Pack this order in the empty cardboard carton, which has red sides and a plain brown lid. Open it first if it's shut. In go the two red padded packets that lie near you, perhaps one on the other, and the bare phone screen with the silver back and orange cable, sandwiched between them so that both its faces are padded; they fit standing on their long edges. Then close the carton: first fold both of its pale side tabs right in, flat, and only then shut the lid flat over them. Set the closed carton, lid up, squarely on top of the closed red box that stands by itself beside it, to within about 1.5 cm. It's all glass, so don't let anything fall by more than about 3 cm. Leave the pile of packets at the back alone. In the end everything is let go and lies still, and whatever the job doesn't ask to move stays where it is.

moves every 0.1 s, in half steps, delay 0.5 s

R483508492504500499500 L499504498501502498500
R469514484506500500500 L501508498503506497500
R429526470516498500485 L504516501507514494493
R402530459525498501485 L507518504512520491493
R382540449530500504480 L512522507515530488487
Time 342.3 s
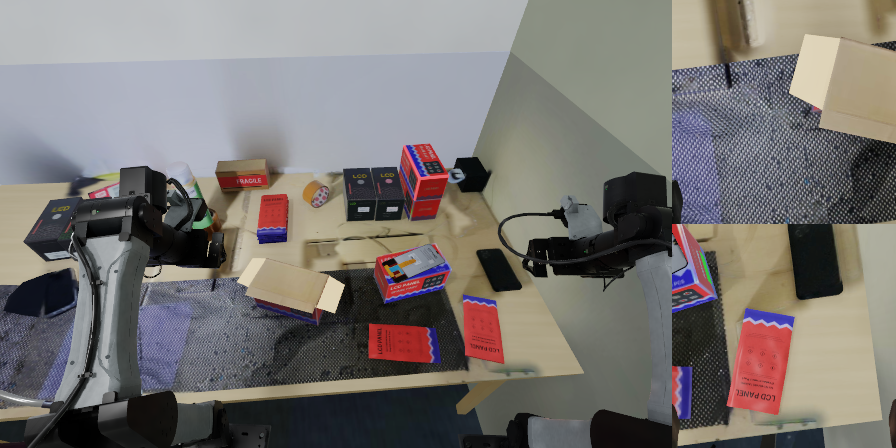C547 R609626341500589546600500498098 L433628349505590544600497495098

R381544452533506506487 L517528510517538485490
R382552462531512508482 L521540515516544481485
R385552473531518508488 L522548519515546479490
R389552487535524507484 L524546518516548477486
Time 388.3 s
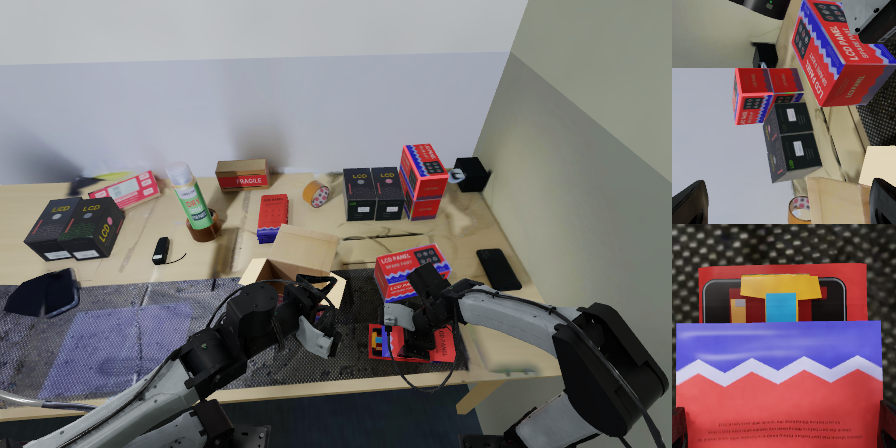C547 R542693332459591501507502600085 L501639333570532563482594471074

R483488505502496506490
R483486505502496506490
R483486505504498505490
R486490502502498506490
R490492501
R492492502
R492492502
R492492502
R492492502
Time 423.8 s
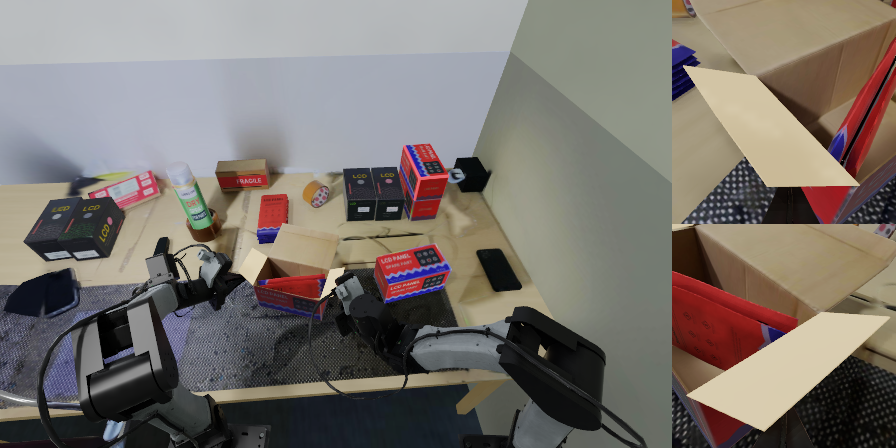C547 R503671354448542575579488561000 L444671366573544553560496420000

R468492511510436462500 L534500518523562537500
R462486512510440468500 L539504512519554532500
R448496508509456481500 L545510498517534524500
R437506503508472492500 L548514487514520515500
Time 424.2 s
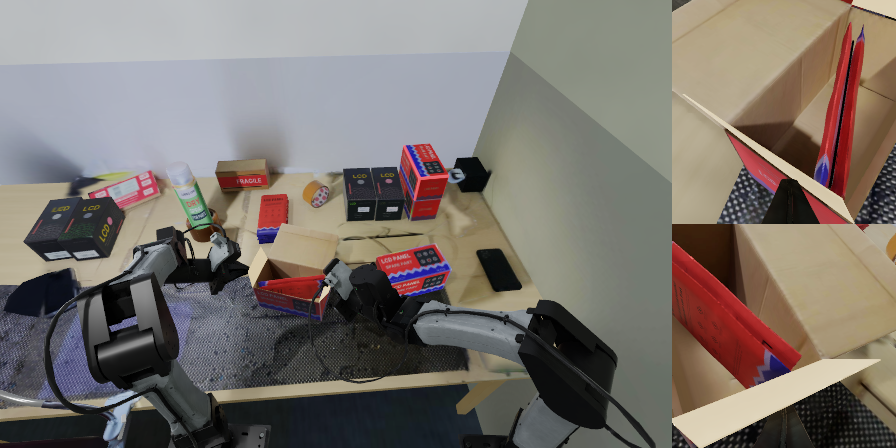C547 R499667358442554561555470578000 L449666368578554531532507406000

R462542492500484494500 L537538484502510508500
R484570479494488491500 L522550483491504505500
R501560481494492493500 L504542493491502505500
R509552481494494493500 L493532496493500504500
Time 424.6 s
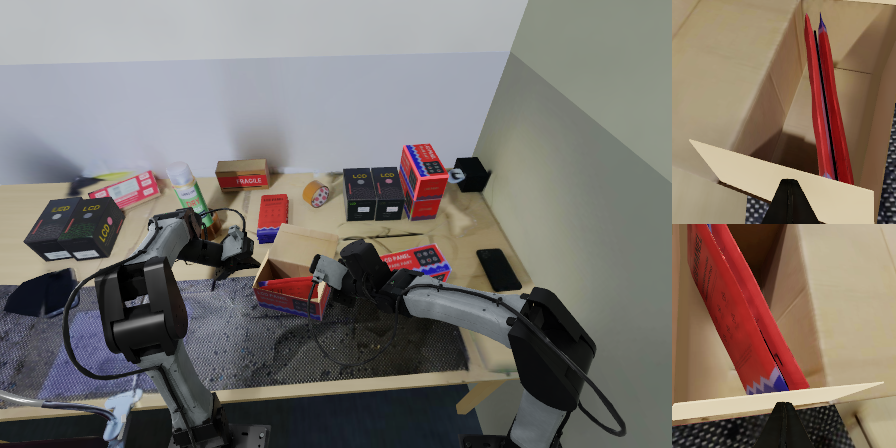C547 R495666361440564548529461587000 L454665369577562516507516402000

R515560477491494490500 L490536494492500508500
R516570477488494487500 L489542491491502511500
R522580473485494483500 L489548489487502514500
R525592470482494480500 L488550487485502514500
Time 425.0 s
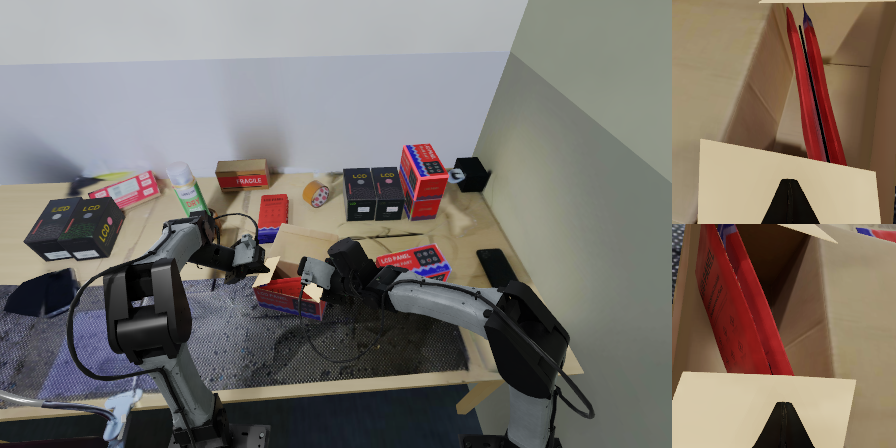C547 R489670362438564546522458588000 L458671368575564514502520402000

R523590471483494482500 L489546489487502514500
R523590471483494482500 L489546489487502514500
R523590471483494482500 L489546489487502514500
R523590471483494482500 L491544488487502512500
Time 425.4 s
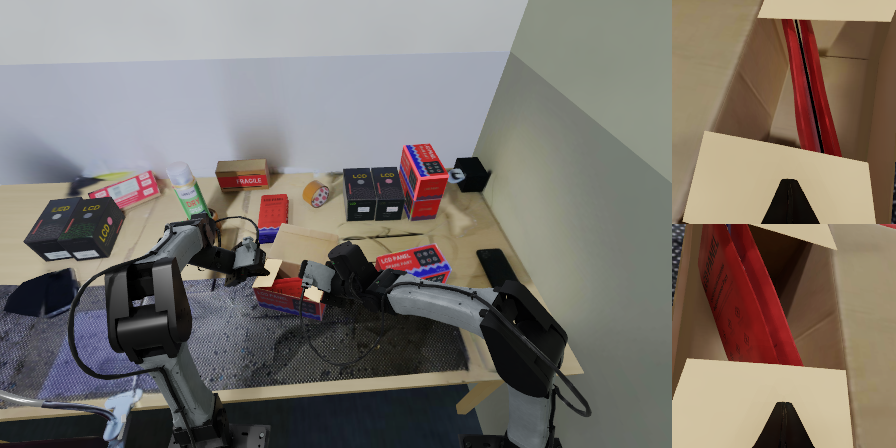C547 R489672362439564546522458588000 L458673368574566513501519402000

R525590470483494482500 L491544488487502512500
R523590471483494482500 L491544488487502512500
R523590471483494482500 L489544489487502514500
R523590471483494482500 L489544489487502514500
R525590470483494482500 L491544488487502512500
R515558477489494489500 L491544488487502512500
R506526484495494495500 L491544488487502512500
R516498489491500506514 L491544488487502512500
R528470495488504518506 L491544488487502512500
R544468494474520532505 L491544488487502512500
R554466493461532546500 L491544488487502512500
R562464498451542557510 L491544488487502512500
R563470495442546561508 L491544488487502512500
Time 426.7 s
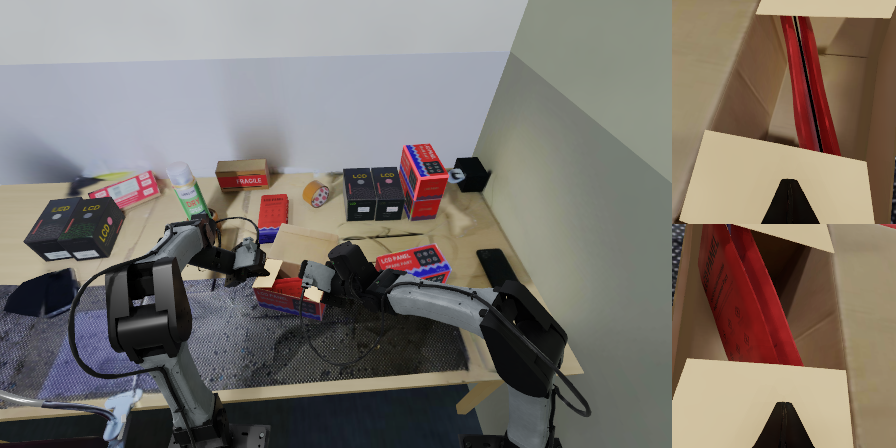C547 R489672362438564546522458588003 L458673368574565513501519402000

R560478498438548562511 L491544488487502512500
R555480504437550565507 L491544488487502512500
R546510516432552562512 L491544488487502512500
R538540527427552559509 L491544488487502512500
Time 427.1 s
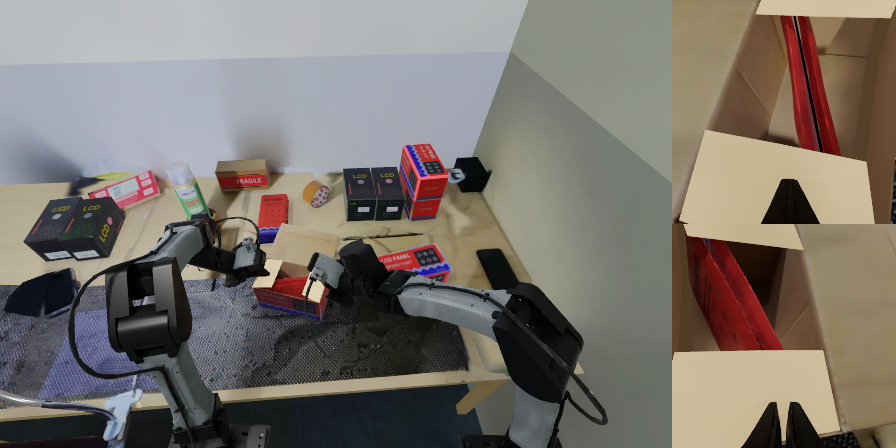C547 R495668363434558548542474587010 L458673368574565513501519402000

R530528548432554562513 L491544488487502512500
R523520562435556565509 L491544488487502512500
R522514565437556565513 L491544488487502512500
R520502567440556568509 L491544488487502512500
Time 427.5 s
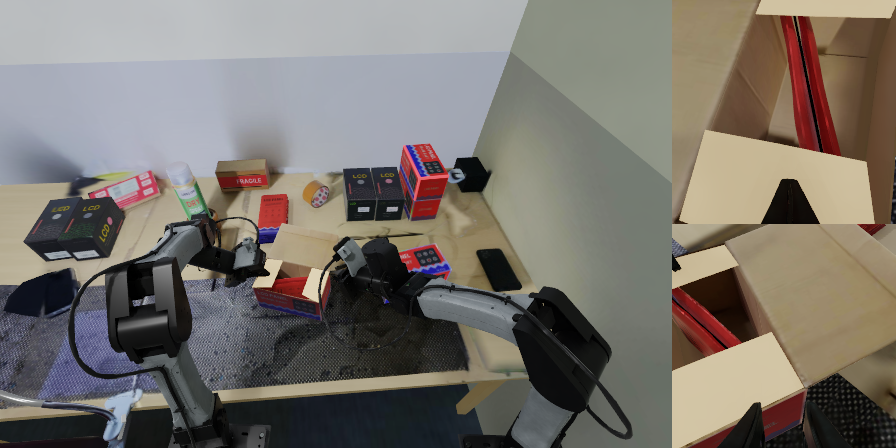C547 R502665365431551552564508576023 L458673368574565513501519402000

R521498569442556568514 L491544488487502512500
R525504570442556568510 L491544488487502512500
R527510569441558566513 L491544488487502512500
R527514569441558566509 L491544488487502512500
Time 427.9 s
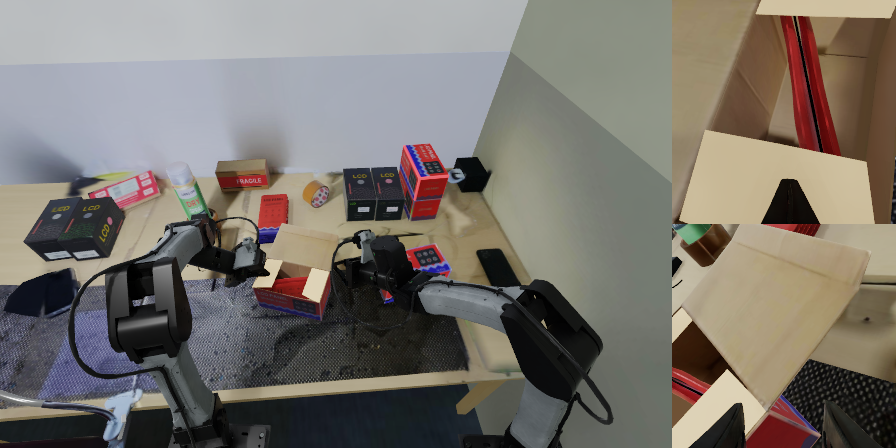C547 R505668374433545559573553543042 L458673368574565513501519402000

R498510561445552558510 L491544488487502512500
R469508554452544552506 L491544488487502512500
R447504541466530536500 L491544488487502512500
R429506528481518520500 L491544488487502512500
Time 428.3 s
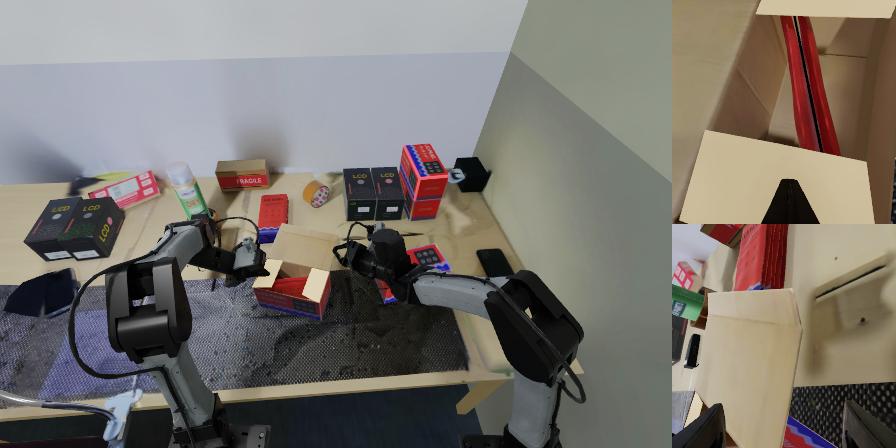C547 R507668384436541565557582505059 L458673368574565513501519402000

R439442496514496490500 L491544488487502512500
R458376476544480465500 L491544488487502512500
R473358464563464443500 L491544488487502512500
R472344452576452436500 L491544488487502512500
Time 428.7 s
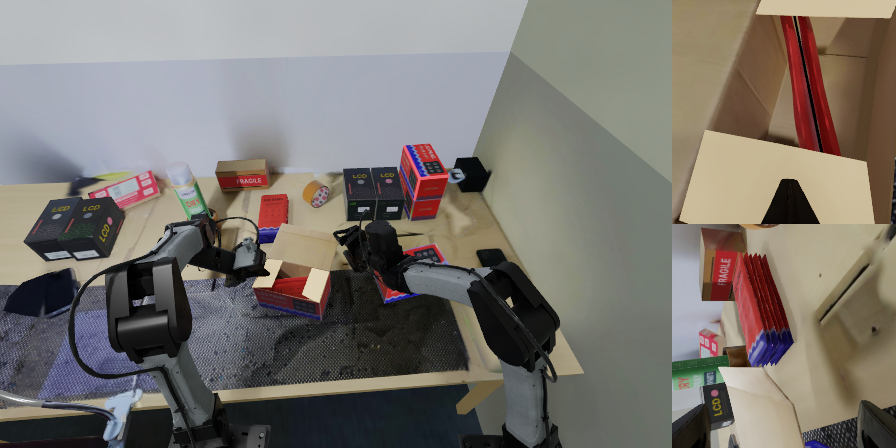C547 R503669394442540571531591473069 L458673368574565513501519402000

R473376433575436432500 L491544488487502512500
R476418420568426430500 L491544488487504514500
R480438412568420432500 L491544488487504514500
R481452408567414434500 L489544489487502514500
